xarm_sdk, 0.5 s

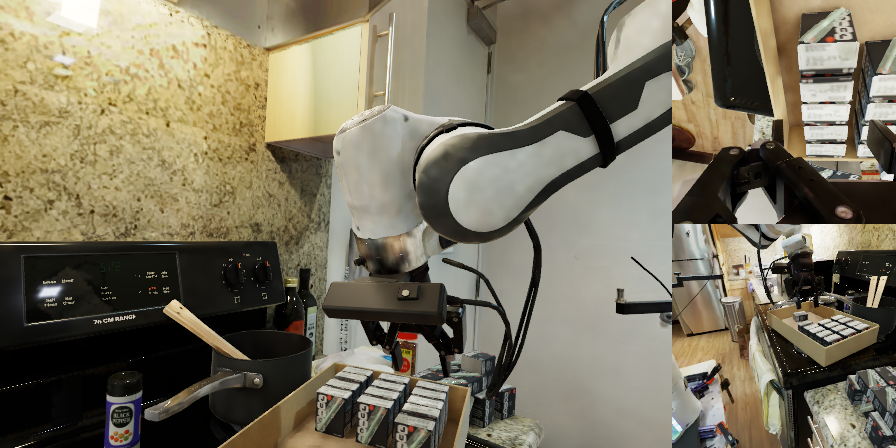R 475 -25 136, -12 -44 -89, 99 -5 -11, 64. Camera 330 532 325, 46 -89 0, -89 -46 5
arm.set_servo_cartesian([475.2, -24.7, 136.0, -173.2, 26.2, 90.2])
arm.set_gripper_position(618)

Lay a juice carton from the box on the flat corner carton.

arm.set_servo_cartesian([472.8, 37.9, 88.0, -180.4, 45.9, 94.3])
arm.set_gripper_position(612)
